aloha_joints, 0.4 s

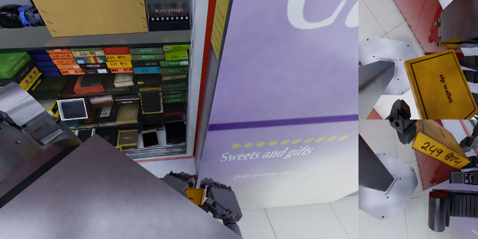R joints -109 108 -149 76 93 27 84, 269 63 117, -37 35 -86, -93 -5 37, 90, tips -58 -43 148, -96 -161 147, -55 -151 142, -6 -90 63. L joints -93 -84 -4 86 66 -86 72, 236 146 107, -21 -42 -88, 79 47 -41, 121, tips -60 51 145, -91 187 128, -69 212 122, -11 105 32. Torso joints 235. Base. Head 34 49. Camera 49 36 879, 54 37 -75, 57 -82 0
[-1.616, -1.471, -0.062, 1.495, 1.146, -1.492, 1.256, 0.94, -0.060, 0.051, 0.145, -0.091, 0.187, 0.128, -0.069, 0.212, 0.122, -0.011, 0.105, 0.032, -1.903, 1.892, -2.606, 1.329, 1.631, 0.468, 1.461, 0.73, -0.058, -0.043, 0.148, -0.096, -0.161, 0.147, -0.055, -0.151, 0.142, -0.006, -0.090, 0.063, 0.235, 0.000, 0.000, 0.000, 0.599, 0.852]

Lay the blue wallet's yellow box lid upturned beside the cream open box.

[-1.664, -1.390, -0.062, 1.731, 1.099, -1.568, 1.389, 0.96, -0.060, 0.051, 0.145, -0.091, 0.187, 0.128, -0.069, 0.212, 0.123, -0.011, 0.105, 0.032, -1.903, 1.892, -2.606, 1.329, 1.630, 0.468, 1.462, 0.71, -0.058, -0.042, 0.149, -0.096, -0.160, 0.147, -0.054, -0.151, 0.142, -0.006, -0.090, 0.064, 0.235, 0.000, 0.000, 0.000, 0.597, 0.851]
